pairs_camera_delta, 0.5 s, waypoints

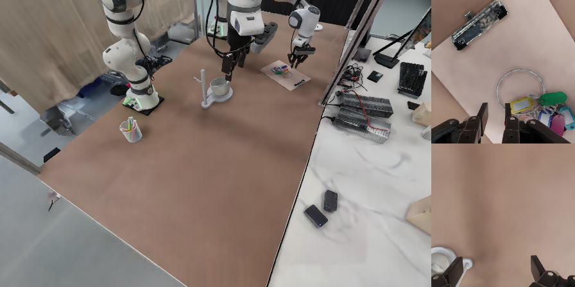R 67 -248 693, -3 56 83, -52 70 -49, 88. L 555 -549 1382, 0 58 81, -100 1 -1, 25. Camera 868, -2 -59 -81

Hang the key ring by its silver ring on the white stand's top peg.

L: position x=+4 y=+14 z=+4 rotation rx=-0.4 ry=+2.5 rz=+1.7 grip=+1
